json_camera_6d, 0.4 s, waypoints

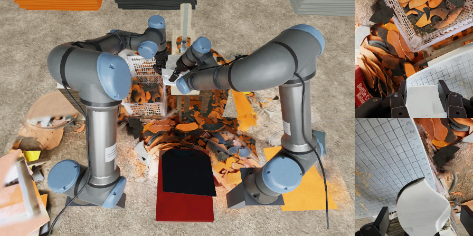R -24 -244 1142, -44 25 86, -41 80 -44, 88. L -88 -274 1152, 1 48 88, 41 -80 44, 43. Camera 936, -2 -49 -87
{"right": {"position": [-0.024, -0.244, 1.142], "rotation": [0.801, 0.545, 0.249, -0.406, 0.799, -0.444], "gripper": 0.088}, "left": {"position": [-0.088, -0.274, 1.152], "rotation": [-0.910, -0.360, 0.205, 0.414, -0.798, 0.437], "gripper": 0.043}}

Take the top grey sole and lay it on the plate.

{"right": {"position": [-0.024, -0.245, 1.142], "rotation": [0.797, 0.551, 0.246, -0.414, 0.796, -0.442], "gripper": 0.048}, "left": {"position": [-0.088, -0.274, 1.152], "rotation": [-0.910, -0.360, 0.205, 0.414, -0.799, 0.436], "gripper": 0.003}}
